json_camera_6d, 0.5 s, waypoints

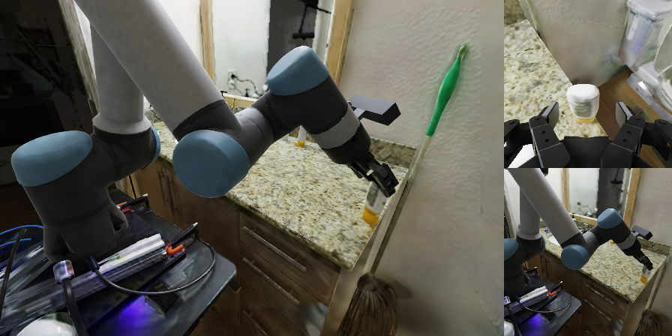R 250 26 435, 67 57 47, 24 44 -87, 68. Camera 328, 2 -89 -45
{"arm": {"position": [0.250, 0.026, 0.435], "rotation": [0.701, -0.696, -0.158, 0.239, 0.438, -0.867], "gripper": 0.068}}

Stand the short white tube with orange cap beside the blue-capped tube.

{"arm": {"position": [0.276, 0.056, 0.462], "rotation": [0.703, -0.692, -0.163, 0.232, 0.439, -0.868], "gripper": 0.068}}
